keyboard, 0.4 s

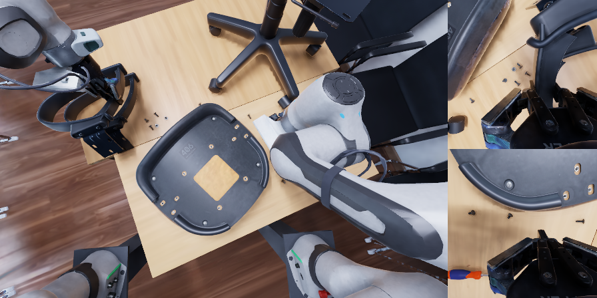R 198 613 157, -4 100 0, -51 -2 86, 0. L -355 582 274, 15 95 -27, -97 19 13, 32. Camera 742, 3 98 18, 100 -3 0

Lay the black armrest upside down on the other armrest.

R> f9 l1 x1 L> a3 f8 w3 j2 x32
